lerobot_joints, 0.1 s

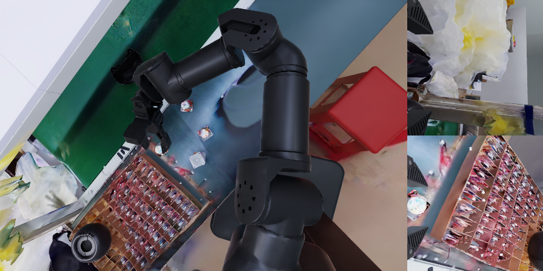R joints -35 -75 55 -108 -33 9 58, 387 -196 43, -2 67 -74, 100 4 0, 61. L joints 3 13 35 -144 8 63 -43, 481 349 240, 94 -23 -25, -24 -97 -2, 108. Camera 94 -336 853, 16 6 -99, -96 -24 -17
{"right_j1.pos": -35.4, "right_j2.pos": -75.2, "right_j3.pos": 54.5, "right_j4.pos": -108.0, "right_j5.pos": -32.6, "right_j6.pos": 9.2, "right_j7.pos": 58.1, "right_grip.pos": 56, "left_j1.pos": 3.0, "left_j2.pos": 12.7, "left_j3.pos": 35.2, "left_j4.pos": -144.4, "left_j5.pos": 7.7, "left_j6.pos": 62.9, "left_j7.pos": -42.9, "left_grip.pos": 100}

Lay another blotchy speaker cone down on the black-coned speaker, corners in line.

{"right_j1.pos": -34.7, "right_j2.pos": -74.0, "right_j3.pos": 55.2, "right_j4.pos": -107.2, "right_j5.pos": -31.7, "right_j6.pos": 9.1, "right_j7.pos": 57.3, "right_grip.pos": 58, "left_j1.pos": 3.0, "left_j2.pos": 12.7, "left_j3.pos": 35.2, "left_j4.pos": -144.4, "left_j5.pos": 7.7, "left_j6.pos": 62.9, "left_j7.pos": -42.9, "left_grip.pos": 100}
